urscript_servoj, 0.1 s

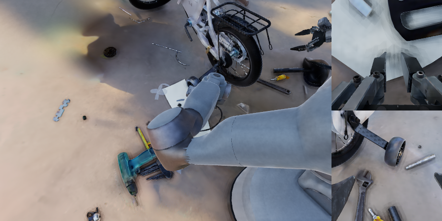R joints -115 52 58 95 30 0 -38, 288 -451 218, 73 31 -61, 38 -92 -2, 101. L joints 19 -64 67 -80 -141 -7 -59, 320 74 21, 0 0 -100, 48 -88 0, 18. Camera 109 472 956, 35 -29 -89, -65 -76 0
servoj([-2.0027, 0.8998, 1.0147, 1.6518, 0.5310, -0.0057, -0.6719]) # right
rq_move(0) # right
servoj([0.3351, -1.1085, 1.1732, -1.4010, -2.4666, -0.1259, -1.0233]) # left
rq_move(209) # left

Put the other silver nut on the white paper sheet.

servoj([0.3077, -1.0771, 1.1631, -1.4850, -2.4776, -0.1478, -1.0743]) # left
rq_move(200) # left
